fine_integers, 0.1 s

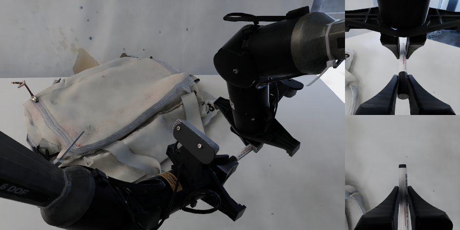R 324 -182 113, 20 -30 -93, -79 -61 2, 12. L 277 -121 106, 59 -76 -28, -79 -61 -1, 14. Camera -2 -25 449, 78 1 -63, 0 -100 -1
32447,-18201,11294,26283,-12782,4720,1206,27723,-12093,10639,19403,-9591,14606,1386

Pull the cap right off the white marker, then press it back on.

32490,-17981,11400,26518,-12822,4727,0,27738,-11853,10894,19297,-9449,14789,0
